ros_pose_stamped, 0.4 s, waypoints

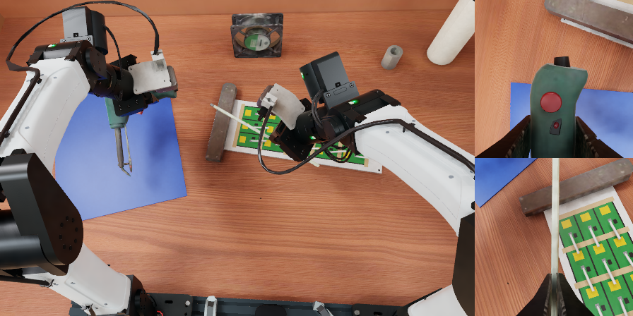R 335 -4 117, 19 57 -80, 88 -45 -12, 6. L 423 255 141, 38 -25 -89, -91 -26 -31, 33. Camera 40 9 748, 37 9 -93, 5 -100 -8
right_pose: {position: {x: 0.3350, y: -0.0040, z: 0.1169}, orientation: {x: -0.819, y: -0.478, z: -0.237, w: 0.211}}
right_gripper: {position: 0.0055}
left_pose: {position: {x: 0.4226, y: 0.2545, z: 0.1410}, orientation: {x: -0.758, y: 0.609, z: -0.232, w: 0.020}}
left_gripper: {position: 0.0331}

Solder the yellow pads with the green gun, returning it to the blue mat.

right_pose: {position: {x: 0.3411, y: 0.0502, z: 0.1090}, orientation: {x: -0.698, y: -0.658, z: -0.186, w: 0.211}}
right_gripper: {position: 0.0000}
left_pose: {position: {x: 0.4520, y: 0.3235, z: 0.1128}, orientation: {x: -0.809, y: 0.576, z: -0.111, w: -0.040}}
left_gripper: {position: 0.0000}
